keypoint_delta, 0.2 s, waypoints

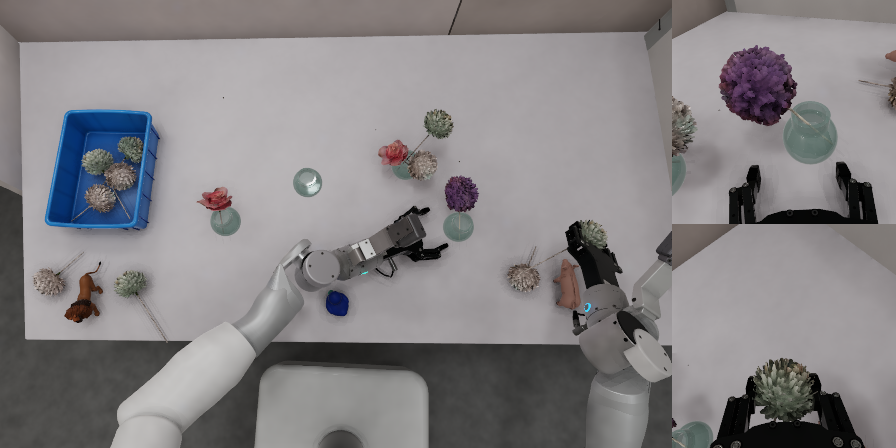R 424 748 172, 25 60 76, 84 27 -48, 48. L 189 868 216, 85 35 39, 41 0 -91, 72. Camera 895, 0 97 25, 100 0 0

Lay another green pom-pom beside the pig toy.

R535505478509524476460508506 L479496497500499514483499516
